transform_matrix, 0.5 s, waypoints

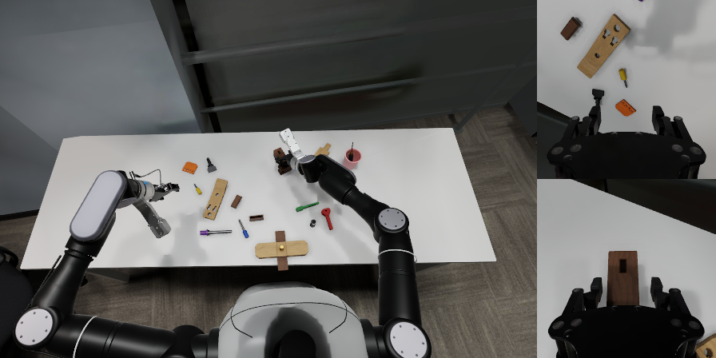R 681 -41 70, 64 30 -71, 42 -91 0, 51. L 461 365 244, 33 -15 -93, -33 91 -27, 53. Camera 59 29 1159, 43 0 -90, -5 -100 -2
right matrix: 0.641 0.418 0.644 0.681 0.294 -0.909 0.297 -0.041 0.709 -0.001 -0.705 0.070; gripper: 0.051
left matrix: -0.884 -0.329 0.331 0.461 -0.394 0.906 -0.154 0.365 -0.249 -0.267 -0.931 0.244; gripper: 0.053

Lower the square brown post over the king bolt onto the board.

right matrix: 0.642 0.424 0.639 0.678 0.300 -0.906 0.300 -0.039 0.706 -0.001 -0.708 0.067; gripper: 0.052
left matrix: -0.884 -0.329 0.331 0.461 -0.395 0.906 -0.154 0.366 -0.249 -0.267 -0.931 0.244; gripper: 0.054
